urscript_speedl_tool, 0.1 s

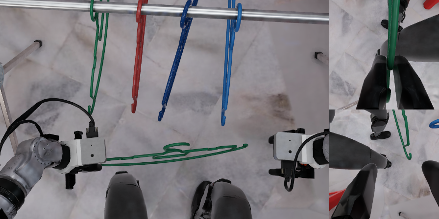R 220 939 97, -61 79 2, 6 2 100, 49. L -143 1004 90, 53 85 -3, 9 -9 -99, 5. Camera 1706, 0 98 20, 100 0 0

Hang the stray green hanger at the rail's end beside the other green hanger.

speedl(in_tool([0.000, 0.000, 0.000, 0.00, 0.00, 0.00]), a=5) # right
rq_move(77) # right
speedl(in_tool([-0.041, 0.010, 0.011, 0.04, -0.06, -0.11]), a=5) # left
rq_move(255) # left
